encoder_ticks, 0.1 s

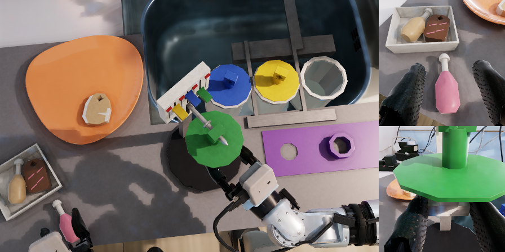R joints -33 -58 66 -41 46 -7 -51, 282 -35 148, 90 44 0, 44 -90 0, 38. L joints 26 43 20 -47 -71 38 36, 241 256 73, 85 17 -50, 21 -98 3, 49. Camera 163 45 803, 25 -7 -97, -28 -96 0
1669,1388,2801,1580,2567,1970,1471,38,2342,2542,2274,1513,1246,2483,2458,49

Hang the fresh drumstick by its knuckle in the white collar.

1669,1388,2801,1580,2567,1970,1471,20,2372,2503,2243,1485,1316,2455,2468,50
